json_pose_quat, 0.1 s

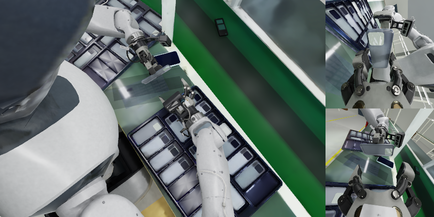R 349 21 193, 2 99 -11, 95 2 32, 105. L 336 111 185, -6 -99 -12, -39 -9 92, 52. Camera 157 -210 889, 16 25 -96, 83 -56 0
{"right": {"position": [0.349, 0.021, 0.193], "rotation": [0.385, -0.438, -0.602, -0.546], "gripper": 0.105}, "left": {"position": [0.336, 0.111, 0.185], "rotation": [0.654, 0.730, -0.168, 0.107], "gripper": 0.052}}

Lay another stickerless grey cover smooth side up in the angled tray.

{"right": {"position": [0.356, -0.011, 0.187], "rotation": [0.348, -0.476, -0.633, -0.502], "gripper": 0.104}, "left": {"position": [0.333, 0.142, 0.184], "rotation": [0.602, 0.759, -0.224, 0.106], "gripper": 0.040}}
